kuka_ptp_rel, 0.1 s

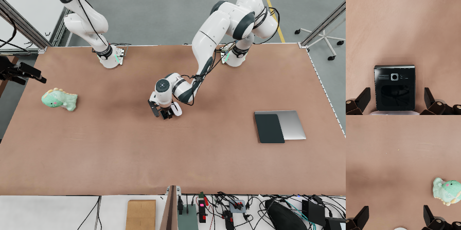R joints -1 -4 -3 -93 3 85 -5, 512 -550 471, -7 6 -100, 3 -100 -6, 90. L joints -54 51 5 -78 -5 130 16, 474 -38 30, -1 -2 -100, -89 -45 1, 88. Camera 824 28 935, -34 -2 -94, 0 100 -2

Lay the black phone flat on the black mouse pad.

L: PTP_REL {A1 0.03, A2 0.27, A3 0.09, A4 0.21, A5 -0.10, A6 -0.14, A7 -0.27}
L: GRIP(89.8)
